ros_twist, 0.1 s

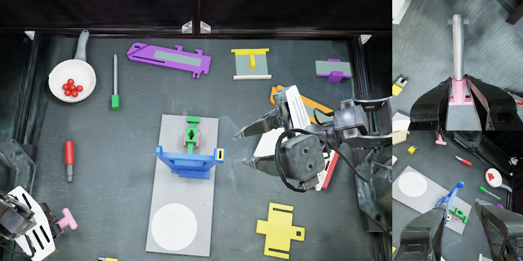R 5 -88 304, -2 83 -56, 81 34 47, 34. L -102 288 55, -3 -6 -100, 79 62 -6, 16. Camera -173 -23 868, 35 2 -94, 2 -100 -1

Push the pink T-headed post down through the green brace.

right_twist: {linear: {x: -0.068, y: 0.261, z: -0.019}, angular: {x: -0.22, y: -1.06, z: 0.96}}
right_gripper: {position: 0.034}
left_twist: {linear: {x: 0.008, y: -0.176, z: 0.162}, angular: {x: -0.72, y: 0.12, z: -0.41}}
left_gripper: {position: 0.000}
